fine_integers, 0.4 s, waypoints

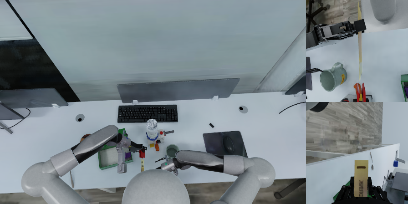R 199 66 161, -26 83 -49, 1 51 86, 26. L 353 74 165, -9 -50 -86, 0 86 -50, 16. Camera 55 -5 1252, 50 0 -87, -4 -100 -2
19936,6616,16109,1759,-25193,-14458,2606,35303,7420,16486,-322,-29465,7956,1579

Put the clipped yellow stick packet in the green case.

21193,6547,16212,1743,-25195,-14479,57,35277,7392,16488,-321,-29463,7956,0
